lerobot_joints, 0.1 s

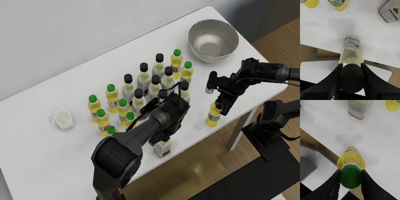R joints 41 57 -34 0 60 3, 135 -189 158, 18 15 -97, 63 -77 0, 27. L joints -69 91 -63 7 66 -89, 130 42 150, 11 4 -99, 28 -96 -1, 29. Camera -248 323 1150, 45 -26 -86, -50 -87 0
{"right_j1.pos": 41.5, "right_j2.pos": 56.9, "right_j3.pos": -33.7, "right_j4.pos": -0.3, "right_j5.pos": 60.1, "right_j6.pos": 2.5, "right_grip.pos": 27, "left_j1.pos": -68.6, "left_j2.pos": 91.2, "left_j3.pos": -63.0, "left_j4.pos": 7.0, "left_j5.pos": 66.0, "left_j6.pos": -89.4, "left_grip.pos": 29}

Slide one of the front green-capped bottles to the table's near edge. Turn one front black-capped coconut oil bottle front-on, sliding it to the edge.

{"right_j1.pos": 41.6, "right_j2.pos": 56.9, "right_j3.pos": -33.7, "right_j4.pos": -0.3, "right_j5.pos": 60.1, "right_j6.pos": 2.6, "right_grip.pos": 58, "left_j1.pos": -68.7, "left_j2.pos": 91.7, "left_j3.pos": -63.2, "left_j4.pos": 7.0, "left_j5.pos": 66.3, "left_j6.pos": -89.5, "left_grip.pos": 58}
